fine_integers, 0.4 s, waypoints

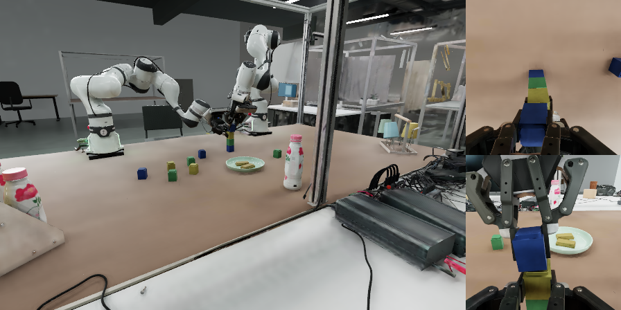R 297 82 96, 95 1 -30, 1 -100 0, 32. L 308 89 138, -31 -10 -94, 3 -100 9, 32. Camera 1441 -610 386, -81 51 -29, 53 85 0
29674,8206,9558,-25326,-146,-18571,3193,30821,8866,13798,30049,255,-4845,3190

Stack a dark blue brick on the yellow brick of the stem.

29678,8205,9163,-25307,-143,-18578,5,29623,8673,13602,30142,216,-5301,40
